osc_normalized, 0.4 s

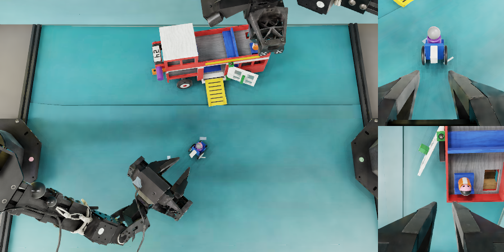R 232 -126 193, 0 0 -100, 99 15 0, 14. L -13 33 51, 69 -60 -41, -67 -75 -1, 28. Camera -149 8 809, 29 1 -96, 0 -100 -1

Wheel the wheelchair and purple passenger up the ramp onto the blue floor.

[0.000, 0.000, 0.000, 0.000, 0.000, 0.000, 0.53, 0.059, -0.053, -0.029, -0.001, 0.002, 0.005, 0.13]
